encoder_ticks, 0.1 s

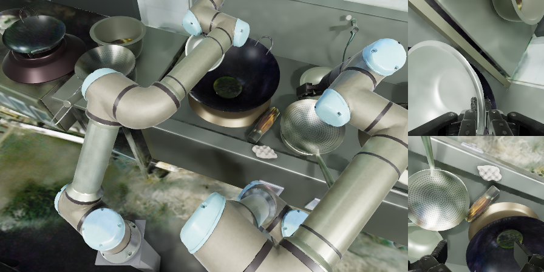R joints 45 -126 111 -96 -70 -40, 378 -364 410, 47 2 -88, -1 100 2, 88. L joints 53 -50 42 -104 -64 42, 826 6 361, 53 16 -83, 79 25 55, 11. Camera -179 7 988, 56 -1 -83, 0 -100 2
2565,614,3311,955,1246,1590,88,2655,1477,2523,869,1315,2528,11

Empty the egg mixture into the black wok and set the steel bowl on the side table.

2565,614,3311,955,1246,1590,88,2717,1471,2462,1019,1244,2457,0
